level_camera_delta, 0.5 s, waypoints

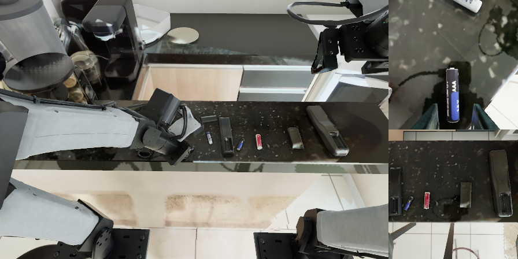R 283 248 348, -2 89 46, 100 2 0, 98. L -39 522 335, 38 87 31, 64 0 -77, 27. Camera 550, -1 78 62, 100 1 0

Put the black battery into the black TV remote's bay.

L498520501500499501499
